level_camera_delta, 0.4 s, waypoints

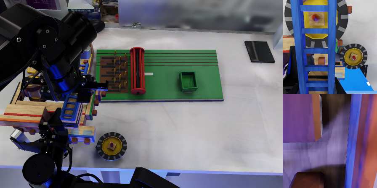R -192 589 336, -1 -1 100, -2 -100 -1, 31. L -135 484 319, 2 98 19, 100 -1 -7, 31. Camera 701, 4 82 57, 100 -4 0

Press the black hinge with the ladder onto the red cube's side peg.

R500500500500500500469 L500527501499499500469
